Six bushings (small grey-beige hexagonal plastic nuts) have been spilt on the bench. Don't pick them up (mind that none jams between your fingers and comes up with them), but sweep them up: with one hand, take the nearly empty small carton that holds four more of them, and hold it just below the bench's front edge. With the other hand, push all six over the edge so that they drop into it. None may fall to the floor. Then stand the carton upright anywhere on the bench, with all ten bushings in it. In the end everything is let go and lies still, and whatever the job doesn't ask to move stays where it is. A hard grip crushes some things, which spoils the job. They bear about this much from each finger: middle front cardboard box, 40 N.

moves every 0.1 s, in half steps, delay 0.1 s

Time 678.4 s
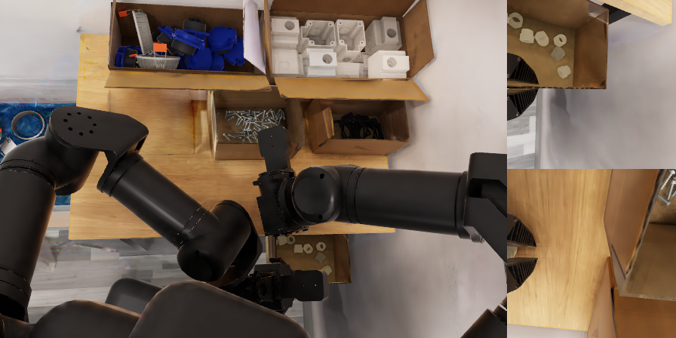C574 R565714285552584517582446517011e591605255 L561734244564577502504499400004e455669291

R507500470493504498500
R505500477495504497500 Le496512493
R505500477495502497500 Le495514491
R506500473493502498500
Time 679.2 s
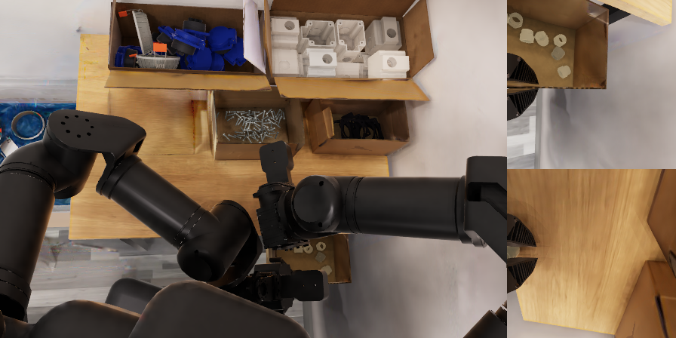C574 R567714275554584508581445519011e591604254 L561734244564577502504499400004e455671290

R503500482
R503500484
R503500484497502499500
R504500486 Le496510493
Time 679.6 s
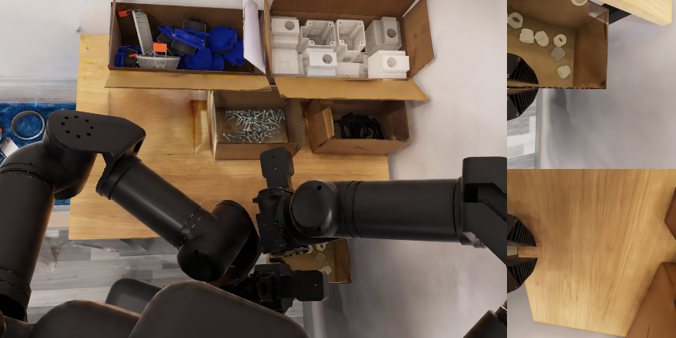C574 R567714271555583506581445519011e590603254 L561734244564577502504499400004e455671290

R503500491497502499500 Le496512493
R503496495
R502492499
R501490502
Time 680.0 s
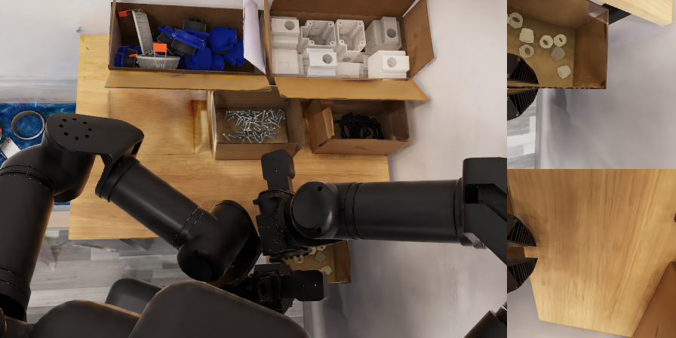C574 R567714270556583504581444519011e590603254 L561734244564577502504499400004e454673289

R501492502
R501492502500498500540
R499492504500498500540
R499490504500500500540
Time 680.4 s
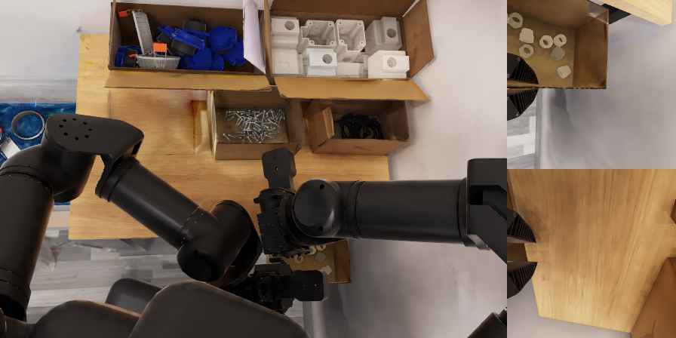C574 R568712270556583504581444519029e591601254 L561734244564577502504499400004e454673289

R500490506502500499540
R501490508503500501540
R500492506503500501533 Le497510492
R499494504501500502520e493486498 Le497512492
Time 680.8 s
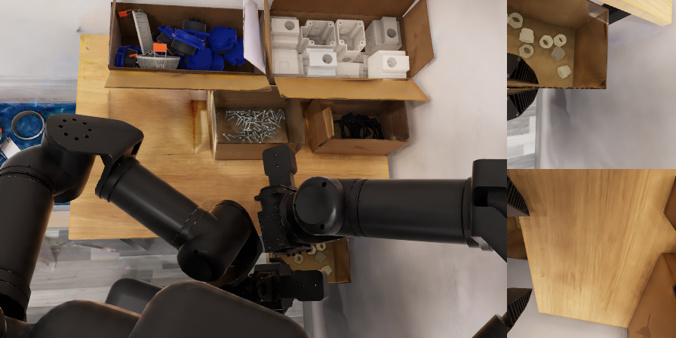C574 R568711272556583505581444519079e591600253 L561734244564577502504499400004e454673289

R499496503500500500509e492490501
hold
hold
hold
